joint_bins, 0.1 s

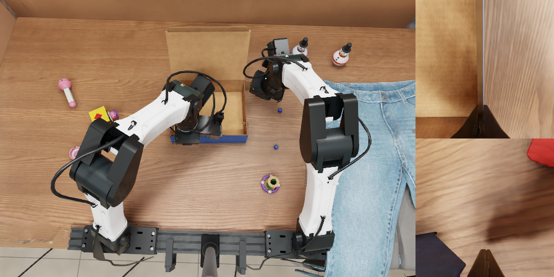R joints 10 129 94 -42 -12 26, 463 -143 24, 18 24 -95, -25 -93 -28, 0. L joints -30 111 76 -56 0 57, 296 74 59, -2 1 -100, -100 -4 2, 2. Camera -8 6 910, 33 1 -94, 3 -100 0

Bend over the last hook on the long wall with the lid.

127 128 127 128 128 127 1 128 128 128 128 128 128 1
